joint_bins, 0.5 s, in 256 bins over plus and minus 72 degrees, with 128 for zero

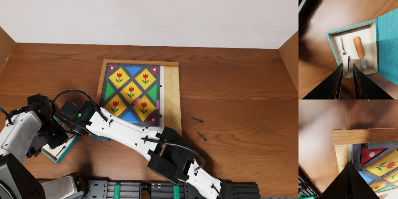R joints 67 134 122 -74 10 -23, 226 164 91, 17 -1 -99, 98 -4 17, 0. L joints 23 84 47 -57 -6 -110, 185 359 61, -10 10 -99, 71 71 0, 20. Camera 48 -1 751, 43 -1 -90, 1 -100 2

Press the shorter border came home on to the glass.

126 128 128 128 128 128 2 128 128 128 128 128 128 57
